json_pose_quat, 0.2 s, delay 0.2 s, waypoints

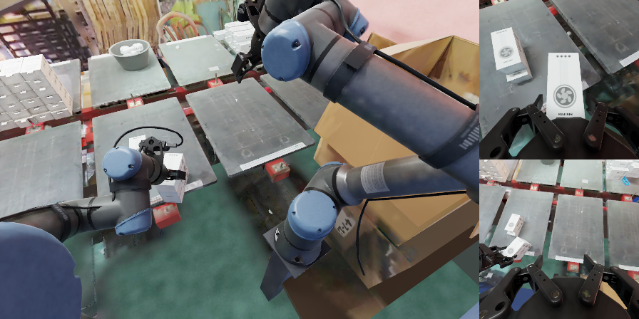R 374 -357 409, 45 1 -89, 2 -100 0, 87. L 403 -35 108, 41 -29 -87, -58 -82 0, 88. Camera -121 -2 753, 54 -34 -77, -54 -84 0
{"right": {"position": [0.374, -0.357, 0.409], "rotation": [0.004, -0.973, -0.009, -0.232], "gripper": 0.087}, "left": {"position": [0.403, -0.035, 0.108], "rotation": [0.077, 0.921, -0.293, 0.246], "gripper": 0.088}}

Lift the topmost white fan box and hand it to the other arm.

{"left": {"position": [0.405, -0.036, 0.107], "rotation": [0.076, 0.922, -0.289, 0.247], "gripper": 0.030}}
